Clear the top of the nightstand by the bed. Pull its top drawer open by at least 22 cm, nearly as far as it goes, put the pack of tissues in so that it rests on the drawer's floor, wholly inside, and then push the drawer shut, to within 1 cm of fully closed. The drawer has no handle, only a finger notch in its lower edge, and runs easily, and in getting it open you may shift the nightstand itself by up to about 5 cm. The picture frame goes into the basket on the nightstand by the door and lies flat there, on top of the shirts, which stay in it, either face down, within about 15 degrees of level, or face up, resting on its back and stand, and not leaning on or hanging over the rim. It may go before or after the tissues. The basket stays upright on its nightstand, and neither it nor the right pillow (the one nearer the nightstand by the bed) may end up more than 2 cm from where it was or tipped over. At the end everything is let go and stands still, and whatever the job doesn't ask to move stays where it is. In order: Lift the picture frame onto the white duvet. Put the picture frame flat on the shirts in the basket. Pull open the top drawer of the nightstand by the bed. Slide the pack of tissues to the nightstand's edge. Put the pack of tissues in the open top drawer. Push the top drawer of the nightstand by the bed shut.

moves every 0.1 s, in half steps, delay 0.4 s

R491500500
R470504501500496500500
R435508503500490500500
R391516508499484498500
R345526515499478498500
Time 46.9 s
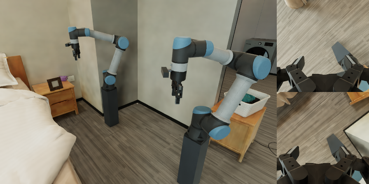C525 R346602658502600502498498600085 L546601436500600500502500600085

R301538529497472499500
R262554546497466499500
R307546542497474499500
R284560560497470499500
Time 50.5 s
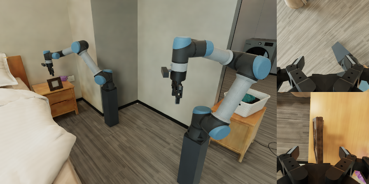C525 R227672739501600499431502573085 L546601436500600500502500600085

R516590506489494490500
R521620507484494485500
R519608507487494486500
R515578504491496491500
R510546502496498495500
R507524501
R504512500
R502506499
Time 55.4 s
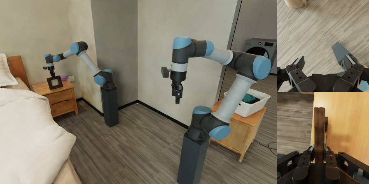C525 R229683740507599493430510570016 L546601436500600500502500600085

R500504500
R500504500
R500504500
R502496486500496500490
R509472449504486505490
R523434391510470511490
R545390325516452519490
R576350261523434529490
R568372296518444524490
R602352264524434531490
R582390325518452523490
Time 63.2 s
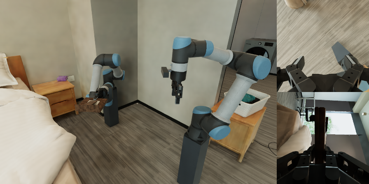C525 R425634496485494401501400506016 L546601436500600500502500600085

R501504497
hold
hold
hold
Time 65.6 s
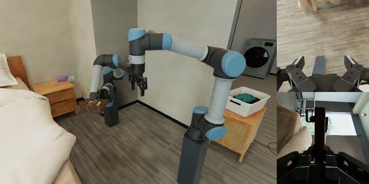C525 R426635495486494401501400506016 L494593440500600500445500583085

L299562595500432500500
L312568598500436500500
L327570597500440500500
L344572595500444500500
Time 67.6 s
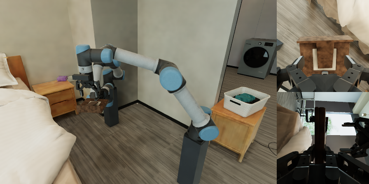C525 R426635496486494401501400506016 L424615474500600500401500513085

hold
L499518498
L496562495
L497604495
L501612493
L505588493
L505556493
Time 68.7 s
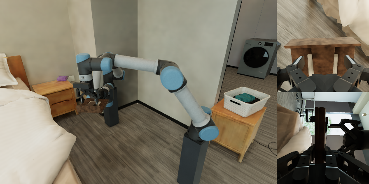C525 R426635496486494401501400506016 L422629474501600500401501513085

L505494496
L503494496
L501496497
hold
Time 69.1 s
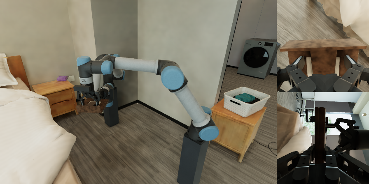C525 R426635496486494401501400506016 L423632474501600500401501513085

hold
hold
L501500502500502500460
L501500502500502500460
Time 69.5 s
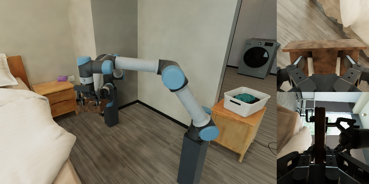C525 R426635496486494401501400506016 L423631473500600500401500513085

L501500502500502500460
hold
L500500500500500500460
L500500500500500500460
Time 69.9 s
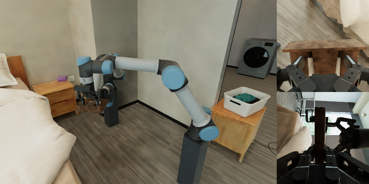C525 R426635496486494401501400506016 L423631473500600500401500514085

L500502500500500500460
L500502500500500500460
L500502500500500500460
hold
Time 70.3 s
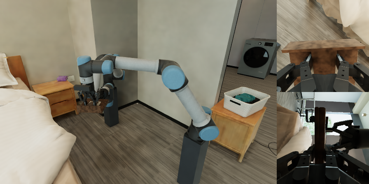C525 R427635496486494401501400506016 L423631473500600500401500514048

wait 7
R498500501500500500540
R500500500500500500540
R500500500500500500540
R500500500500500500540
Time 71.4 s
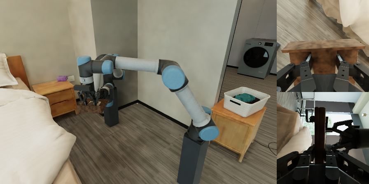C525 R427635496486494401501400506016 L423631473500600500401500514048

R500500500500500500540
R500500500500500500540
R500500500500500500534
R500500500500500500528
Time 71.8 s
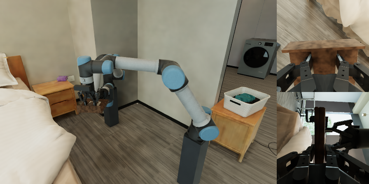C525 R427635496486494401501400506029 L423631473500600500401500514048

R500500500500500500525
R500500500500500500515
hold
hold
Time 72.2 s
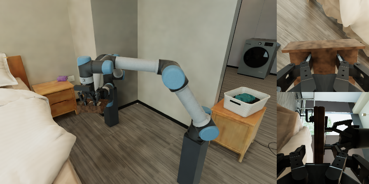C525 R426635496486494401501400506065 L423631473500600500401500514048

hold
hold
hold
hold
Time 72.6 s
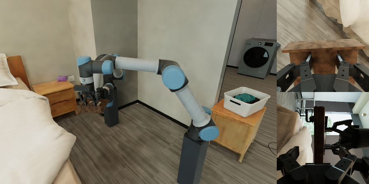C525 R426635496486494401501400506085 L423631473500600500401500514048

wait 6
L505498487500498500490
L518492449500492500490
L541482391497482499490
L573470320496470500490
L617456250496456500490
L603460286496462500490
L645454244496454500490
L616464308496466500490
L668456264496454500490
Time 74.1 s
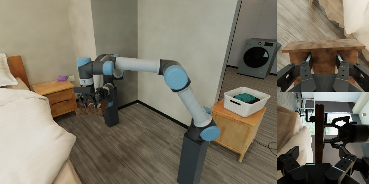C525 R426635496486494401501400506085 L427630462501600499400501508048

L637466319496464500490
L700458270493452499490
L661466322496462500490
L731458280493448499490
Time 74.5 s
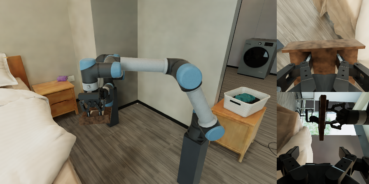C525 R426635496486494401501400506085 L441626434501600498400501491048

L686466333496460500490
L761462301495446498490
L708470351495458498490
L786466329494444496490
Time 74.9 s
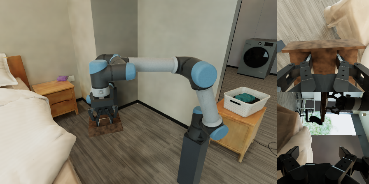C525 R426635496486494401501400506085 L461622409502600496404501474048

L726472375495456498490
L803470365494444496490
L738476403495456498490
L808476402494444496490
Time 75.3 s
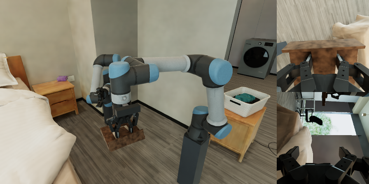C525 R426635496486494401501400506085 L487618386504600495411501455048

L741480433496456497490
L805480442496444495490
L735484462496456497490
L791486477496446495490
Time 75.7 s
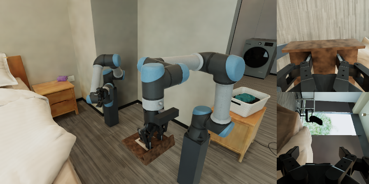C525 R426635496486494401501400506085 L518615370506600494422501438048

L724490490496460495490
L771492509496450495490
L706494514496462497490
L744496531496454495490
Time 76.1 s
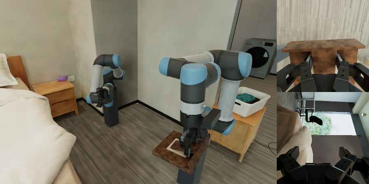C525 R426635496486494401501400506085 L550613362509599494436501423048

L762496551496450495490
L711498547496458495490
L714500561497456495490
L694502566497460495490
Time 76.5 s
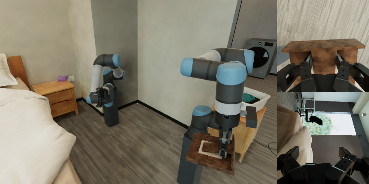C525 R426635496486494401501400506085 L579612362512599494451501413048

L674502567498462496490
L637502558498470496490
L594502543499480498490
L556500529499488498490
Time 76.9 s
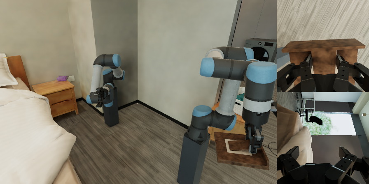C525 R426635496486494401501400506085 L606612367515599496468500405048

L531500518499494498490
L516500510
L508500507
L505500506
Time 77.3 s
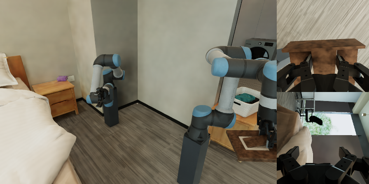C525 R426635496486494401501400506085 L623612373517599497481500402048

L504500505
L502500504
hold
hold
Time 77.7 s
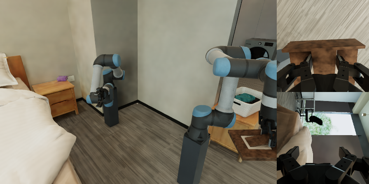C525 R426635496486494401501400506085 L626612374517598497483500402048

hold
hold
hold
L507498497500498500490
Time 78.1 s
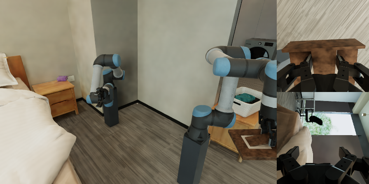C525 R426635496486494401501400506085 L626612375518598497483500401048

L531498496500492500490
L569498496501482497490
L615496495501470493490
L665496502502458490490
L715496514503446488490
L761496534504436485490
L713496533503448488490
L743496556505440487490
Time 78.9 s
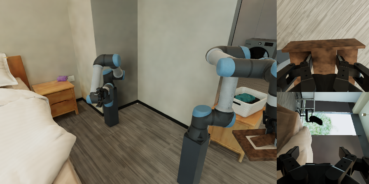C525 R426635496486494401501400506085 L634612375519598498489500401048

L771496587506434484490
L719498576505446487490
L754498613508436485490
L687498589506452490490
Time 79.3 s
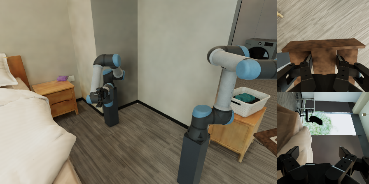C525 R426635496486494401501400506085 L660612377524597504513501401048

L726498633509440487490
L671500606506454490490
L713500657510442489490
L663500626507454492490
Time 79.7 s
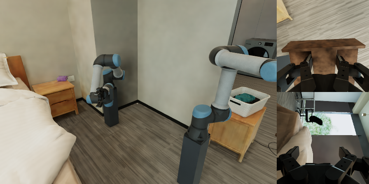C525 R426635496486494401501400506085 L689611387528595512537501407048

L700500684510442489490
L653500646507454492490
L681502706511442490490
L636502663510456493490
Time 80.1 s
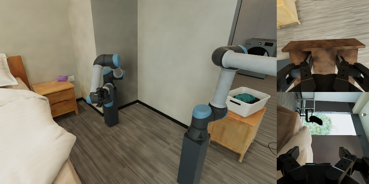C525 R426635496486494401501400506085 L713611401528594521556502417048

L661502722512444492490
L620502675510456493490
L634504733512446492490
L599504683510458493490
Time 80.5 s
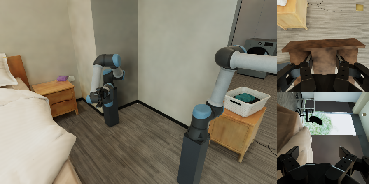C525 R426635496486494401501400506085 L734611421526592530573502431048

L609504736513448494490
L606504780514440493490
L583504733511452495490
L575504761513446496490
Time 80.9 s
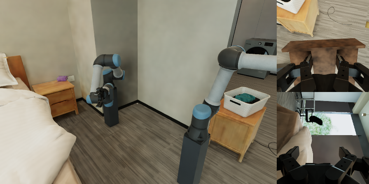C525 R426635496486494401501400506085 L750611445522589539585502448048

L560506771513448496490
L541504713510458497490
L532506718510458497490
L520506703510462497490
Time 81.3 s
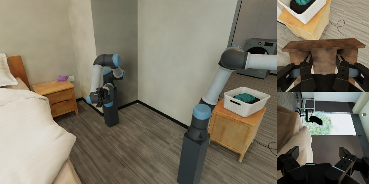C525 R426635496486494401501400506085 L762611474515587548595501468048

L512506685508466498490
L507504648508472498490
L504504600504482500490
L502504559504488500490
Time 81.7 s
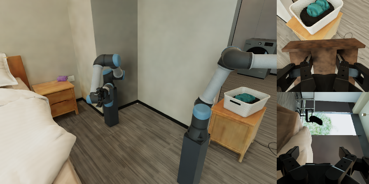C525 R426635496486494401501400506085 L768611502507584554599500486048

L502502532503494501490
L502502517
L502502508
L502502504
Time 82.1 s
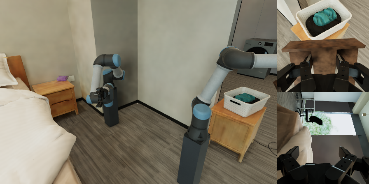C525 R426635496486494401501400506085 L769612520501582557600500499048

hold
hold
hold
hold
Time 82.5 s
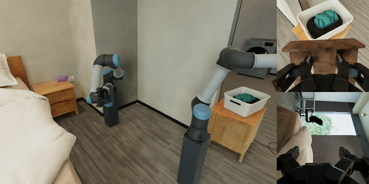C525 R426635496486494401501400506085 L769612523500582557600500500048

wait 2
L504508513496498502490
L519530549490490503490
L537564604478478504490
L555602673464466504490
L564642747452456501490
L551620711458462500490
